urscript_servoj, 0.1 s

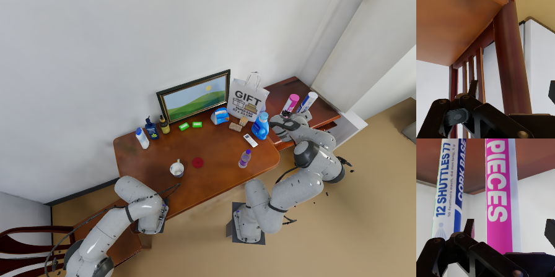R joints 111 -33 -130 -124 12 203 -38, 686 -604 253, 83 -19 -53, 23 97 0, 88. L joints 153 85 -3 -63 -63 121 134, -483 765 -206, 41 69 -60, -89 45 -9, 89. Camera -197 -36 1244, 52 2 -85, 7 -100 2
servoj([1.9358, -0.5717, -2.2620, -2.1575, 0.2118, 3.5471, -0.6681]) # right
rq_move(1) # right
servoj([2.6770, 1.4768, -0.0519, -1.1076, -1.1013, 2.1157, 2.3419]) # left
rq_move(0) # left

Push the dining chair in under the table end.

rq_move(0) # right
servoj([2.6171, 1.5519, -0.0492, -1.0481, -1.1526, 2.1699, 2.3573]) # left
